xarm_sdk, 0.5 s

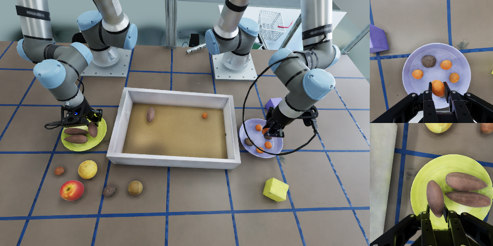R 431 -338 32, -1 0 -100, 17 -99 0, 31. L 485 412 89, 0 0 -100, 100 -8 0, 27. Camera 813 20 708, -50 6 -86, 2 100 6
right.set_servo_cartesian([430.8, -338.2, 31.6, 180.0, 0.4, 9.6])
right.set_gripper_position(304)
left.set_servo_cartesian([485.3, 412.0, 88.7, -179.7, 0.1, 85.3])
left.set_gripper_position(266)

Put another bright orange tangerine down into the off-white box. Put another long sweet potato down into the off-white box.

right.set_servo_cartesian([432.4, -338.3, 95.3, 180.0, 0.3, 9.6])
right.set_gripper_position(82)
left.set_servo_cartesian([486.3, 412.5, 94.9, -179.9, 0.0, 85.2])
left.set_gripper_position(271)
